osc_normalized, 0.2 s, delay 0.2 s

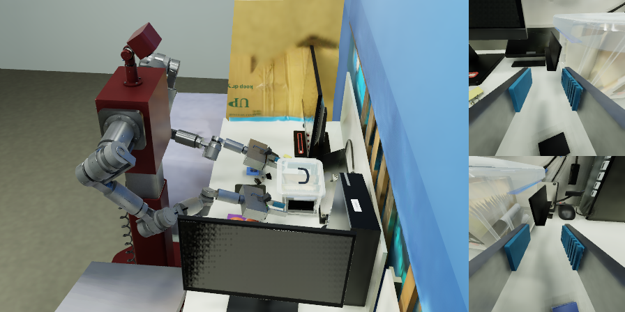R 536 -29 68, 92 17 -34, 18 -98 0, 40. L 527 266 71, 94 -4 -34, -4 -100 0, 39. Camera 503 -1498 1314, -9 82 -56, 99 10 0

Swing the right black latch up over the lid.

[0.036, 0.009, -0.006, 0.001, -0.001, -0.002, -0.09, 0.033, -0.006, -0.013, 0.005, 0.000, 0.000, -0.08]
